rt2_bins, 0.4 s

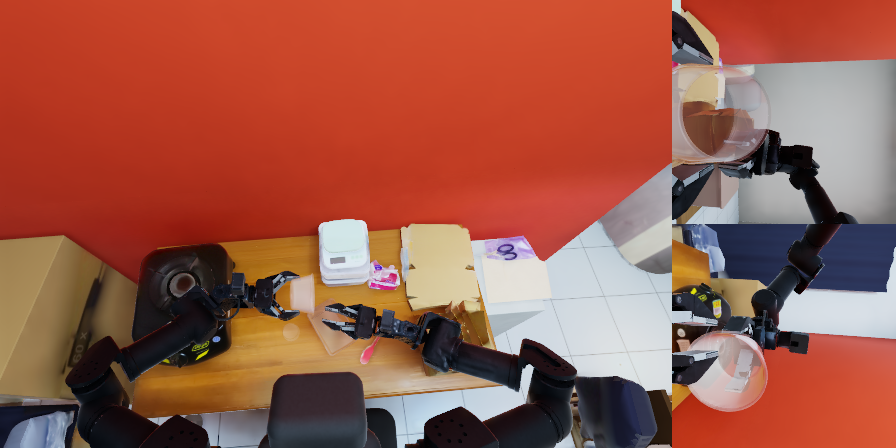R 325 -18 344, 23 97 3, 97 -23 8, 26. L 384 57 345, -1 -100 0, -100 1 0, 90. Camera 77 -41 1329, 47 0 -88, -3 -100 -1

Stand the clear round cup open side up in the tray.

0 132 148 129 126 128 128 193 128 128 128 128 128 128 50
